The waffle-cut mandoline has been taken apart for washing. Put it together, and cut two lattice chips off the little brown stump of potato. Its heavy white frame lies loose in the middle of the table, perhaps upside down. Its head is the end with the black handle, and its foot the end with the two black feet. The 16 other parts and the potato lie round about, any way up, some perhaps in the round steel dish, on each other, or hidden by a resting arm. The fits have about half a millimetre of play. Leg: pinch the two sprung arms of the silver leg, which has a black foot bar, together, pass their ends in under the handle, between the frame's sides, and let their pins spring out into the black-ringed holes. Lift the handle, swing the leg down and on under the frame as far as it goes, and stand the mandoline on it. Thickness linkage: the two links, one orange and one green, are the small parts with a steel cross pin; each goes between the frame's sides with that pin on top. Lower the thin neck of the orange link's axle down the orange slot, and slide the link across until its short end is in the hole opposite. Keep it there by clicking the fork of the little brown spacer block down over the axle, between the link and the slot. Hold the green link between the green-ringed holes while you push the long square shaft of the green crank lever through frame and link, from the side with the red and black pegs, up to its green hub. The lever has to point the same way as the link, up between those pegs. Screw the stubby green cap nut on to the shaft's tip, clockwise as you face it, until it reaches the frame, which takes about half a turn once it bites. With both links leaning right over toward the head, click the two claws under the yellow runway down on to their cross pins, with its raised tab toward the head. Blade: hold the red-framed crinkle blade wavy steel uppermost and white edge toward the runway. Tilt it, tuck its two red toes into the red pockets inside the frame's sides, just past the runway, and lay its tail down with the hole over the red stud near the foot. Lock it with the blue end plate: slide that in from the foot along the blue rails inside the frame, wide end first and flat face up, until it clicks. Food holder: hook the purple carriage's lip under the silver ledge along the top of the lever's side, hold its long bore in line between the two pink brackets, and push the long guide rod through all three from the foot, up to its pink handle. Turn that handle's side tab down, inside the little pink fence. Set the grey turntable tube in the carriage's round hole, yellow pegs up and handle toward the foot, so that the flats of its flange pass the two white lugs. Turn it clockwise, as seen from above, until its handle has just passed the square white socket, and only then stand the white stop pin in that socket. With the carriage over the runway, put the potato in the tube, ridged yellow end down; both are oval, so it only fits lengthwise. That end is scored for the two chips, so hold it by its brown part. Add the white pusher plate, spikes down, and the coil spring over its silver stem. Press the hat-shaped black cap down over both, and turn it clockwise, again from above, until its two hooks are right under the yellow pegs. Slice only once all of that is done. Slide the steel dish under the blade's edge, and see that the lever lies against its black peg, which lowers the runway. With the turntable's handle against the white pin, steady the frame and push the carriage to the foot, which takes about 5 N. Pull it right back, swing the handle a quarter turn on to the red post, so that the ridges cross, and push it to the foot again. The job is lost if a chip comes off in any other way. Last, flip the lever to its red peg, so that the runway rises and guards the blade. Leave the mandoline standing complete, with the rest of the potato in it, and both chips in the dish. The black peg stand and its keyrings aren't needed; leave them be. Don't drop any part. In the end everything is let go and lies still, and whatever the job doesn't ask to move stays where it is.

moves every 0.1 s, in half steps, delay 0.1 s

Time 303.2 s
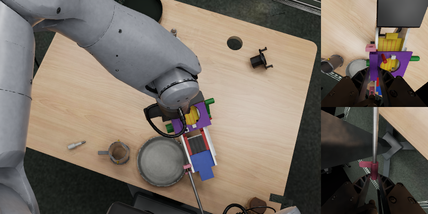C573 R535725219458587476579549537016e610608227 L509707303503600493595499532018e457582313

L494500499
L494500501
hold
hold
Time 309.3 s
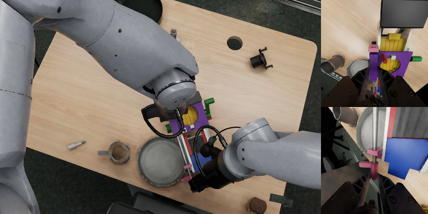C573 R521717261458587473579549536016e599608251 L508707303503600493595499532018e458580313

R495498507
R495498507 L500500500500500502514
R497498507 L500500500500500502508
L500500502500500502505
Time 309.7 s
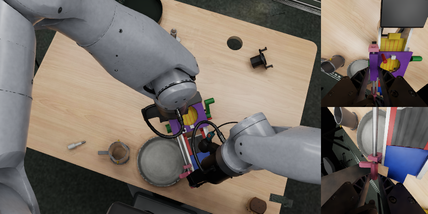C573 R521717263458587473579549536016e598608252 L508708302503600493595499531023e458580313

hold
R498500500
R497500505
R495500507
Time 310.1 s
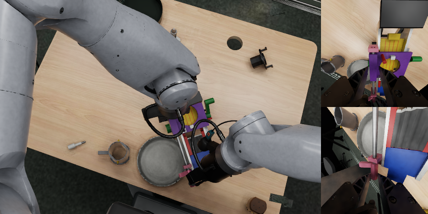C573 R520717264458587473579549536016e598608253 L508708303502600493595500531026e459580313

R496498509
R499498504
R498500500e496492509
Re495492507
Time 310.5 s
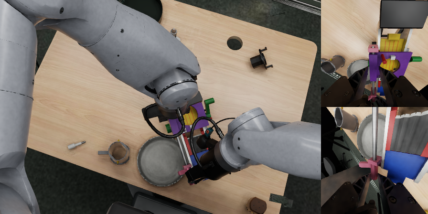C573 R520717265458587473579550535016e597607254 L508707303502600493595500531026e459580313

hold
hold
hold
R500500502503502493490
R500502502505504485490
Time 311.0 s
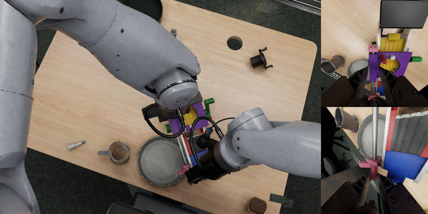C573 R520717265459587473580549535016e596607255 L508707303502600493595500531026e459580313

R500500502509504477490
R500500502510506471490
R500500502511506469490
R500500502511504469490
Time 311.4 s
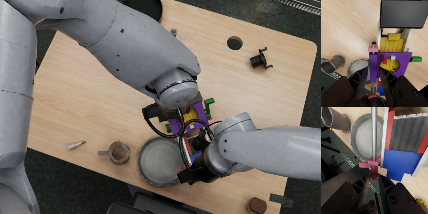C573 R520717265474594480589532533016e594606257 L508707303502600493595500531026e459580313

R500500502510502469490
R500500502510502469490
R498500502511504469490
R498500500512504471490
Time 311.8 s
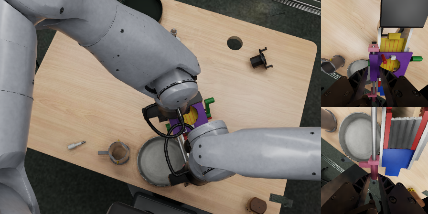C573 R521717265496599487595508531016e587607263 L508707303502600493595500532026e459580313

R496500499510504471490
R496500499510504469490
R496500499510504469490
R496500499510504469490
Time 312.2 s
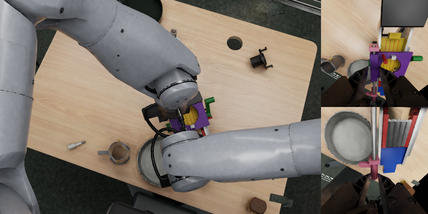C573 R521717265518598495595483526016e576611269 L508707303502600493595500532026e459580313

R496502499507502476490
R496502499504500483490e438492526
R498502498502500489490e458484522
hold
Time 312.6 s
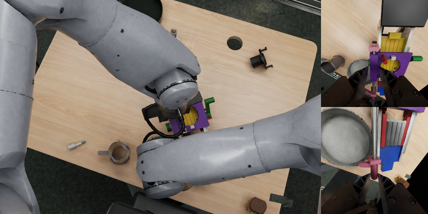C573 R521717265533594498592468522016e565613273 L508707303502600493595500532026e459580313

R500500500500498500525
R502500500500498500525
R502500498500498500519
R503500497
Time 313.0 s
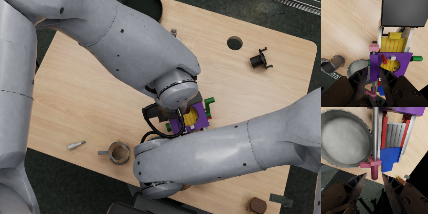C573 R520717266534594499592467523038e563612274 L508707303502600493595500532026e459580313

R503500497
R503502497
R503502497
R503502497
R503502495
R503502497
R503502497
R503502495
R503502497
R503502497
R503502495
R503502495
R503502497
R503502497
R503502495
R503502495
R502496498495500507500
R500490498493498516500
R502490502493496524500
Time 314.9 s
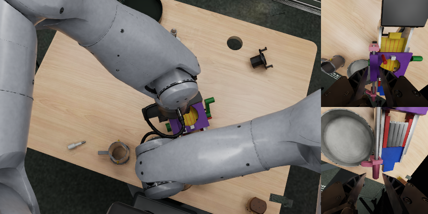C573 R520716265530595498593472524040e566610274 L508707303502600493595500532026e459580313

R506494501490496529500e561464486
R513496501490496529500e564466482
R517498504492496528500
R514500499490496529500
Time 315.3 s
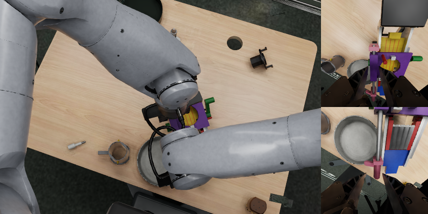C573 R518715266508599492595495530040e577605271 L508707303502600493595500532026e459580313

R514502499490496527500
R514502499490496527500
R515502501490496529500
R515502501490498529500
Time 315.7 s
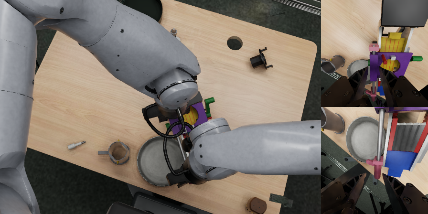C573 R518715266486598485592519534040e587602265 L508707303502600493595500532026e459580313

R516504500488498527500
R514504499489498523500
R514506497492498518500
R507510494496500509492
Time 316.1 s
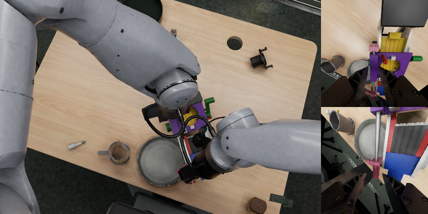C573 R519715266467592477585540535040e593602259 L508707303502600493595500532026e459580313

R505514493498502500492
R500514490
R500510492
R501506494498500500468
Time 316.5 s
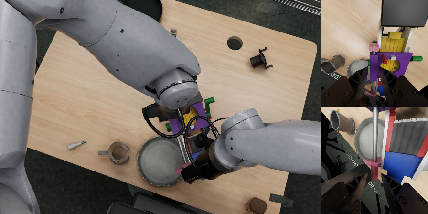C573 R520716266464591477584542535033e594603258 L508707303502600493595500532026e459580313

R503504495498500500468
R503504495500500498483
R503502493500500498485
R503502493498500498485
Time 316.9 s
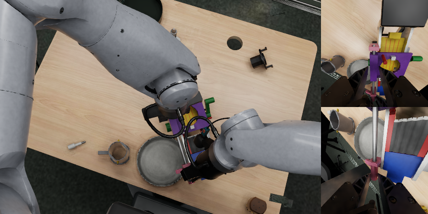C573 R519717266464590477584542535016e594603258 L508707303502600493595500532026e459580313

R503502493498500500485
R503502497502500491490
R502502498504502483490
R502502498507502476490
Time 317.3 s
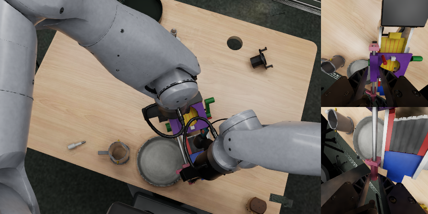C573 R520717266468592478586538534016e593603259 L508707303502600493595500532026e459580313

R502502498510504469490
R502502498511504467490
R502502498509504467490
R502502498509504467490
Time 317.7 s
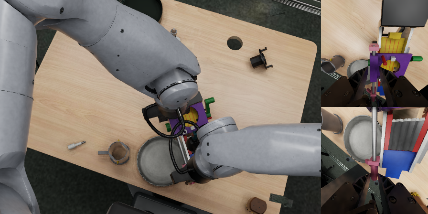C573 R520717266488598485593516532016e587603264 L508707303502600493595500532026e459580313

R500502498509504467490
R500502498509504467490
R500502498510504469490
R498502498510504469490
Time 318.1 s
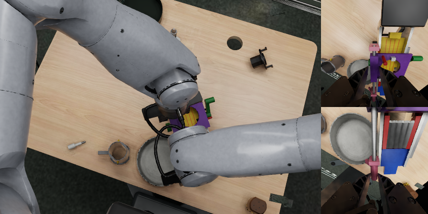C573 R521717266511599492596491528016e577606270 L508707303502600493595500532026e459580313

R498502498509504467490
R497502497508502474490
R497502497506502480490
R497502497502500489490
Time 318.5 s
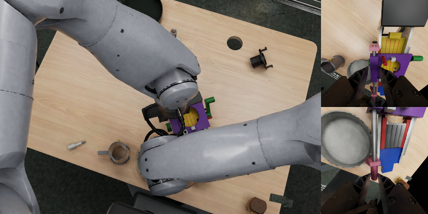C573 R521717266531595498593470523016e566610274 L508707303502600493595500532026e459580313

R497502497e479494509
R499502496500500500525e487492507
R499502496500498500525
R501502496500498498519
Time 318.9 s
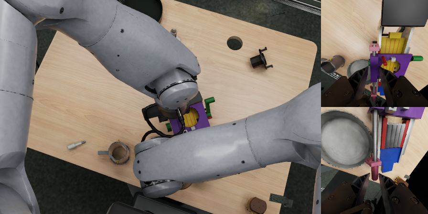C573 R520717266534594499592467522029e562610275 L508707303502600493595500532026e459580313

hold
R503500497
R503500497
R503500497
R503502497
R503502497
R503502497
R503500497
R503500497
R502500498
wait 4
R501494496496498509500
R499488496494496518500
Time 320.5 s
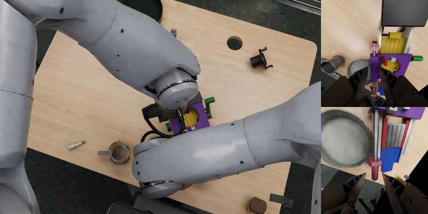C573 R520717266533594499592468524040e563609275 L508707303502600493595500532026e459580313

R503488505494496526500
R504494507492496530500
R510496508490496531500
R510498506490496529505
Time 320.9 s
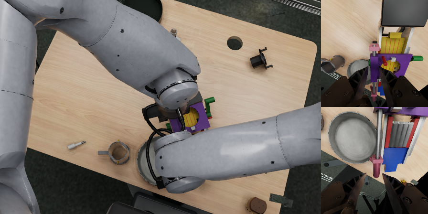C573 R519715265511599492595492531040e575604272 L508707303502600493595500532026e459580313

R512498506492498528500
R509498504492498530500
R511500504490498529500
R511500504490496529500
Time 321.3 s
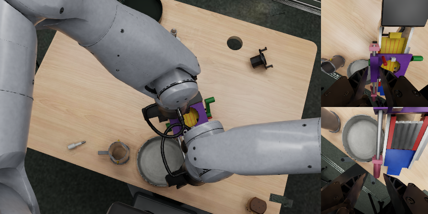C573 R519715265489598485593516534044e586601266 L508707303502600493595500532026e459580313

R512502508490496529500
R512502508490498529500
R512502508493500524500
R511504502492500520500
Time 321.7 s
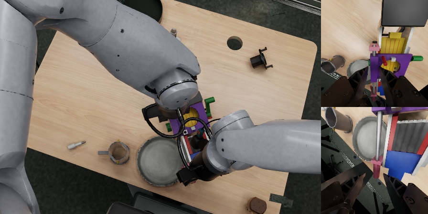C573 R520715266471593478586535536044e592601261 L508707303502600493595500532026e459580313

R504506499496500511488
R502512500500502502488
R497510497500500500494
R500508498
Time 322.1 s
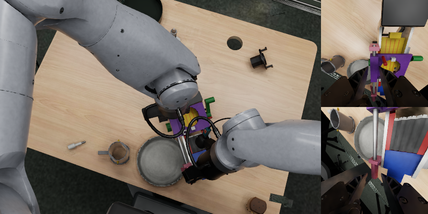C573 R520716265464590476584542535033e594602259 L508707303502600493595500532026e459580313

R498504500500500500467
R500502500500500500467
R500500500500500500482
R500500500500500500485
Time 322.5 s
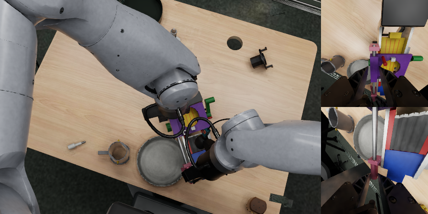C573 R520717265465590476584542535016e594603259 L508707303502600493595500532026e459580313

R500500500500500500485
R500500500500500500485
R500500502502502491490
R499500504506502482490
R499500504508502474490
R499500504511504469490
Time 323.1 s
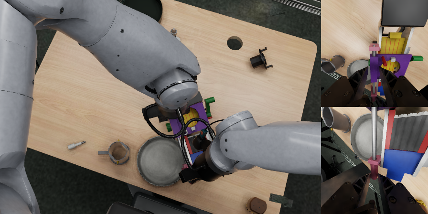C573 R520717265473594478588533534016e592602261 L508707303502600493595500532026e459580313

R499500504513504466490
R499500504513504466490
R499500504513504464490
R497500503513504464490
